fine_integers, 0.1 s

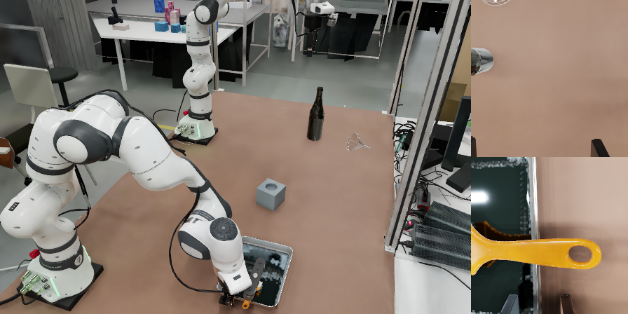R 517 -413 20, 0 17 -98, 0 -98 -17, 38. L 547 508 526, 4 -3 -100, 4 -100 3, 87. Camera 773 -1108 1018, -28 79 -54, 94 34 0
51692,-41258,2014,-29669,71,-2,3757,54722,50820,52587,31116,620,575,8720

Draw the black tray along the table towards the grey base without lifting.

51831,-41243,1939,-29672,63,16,3694,54722,50818,52588,31116,620,576,8720
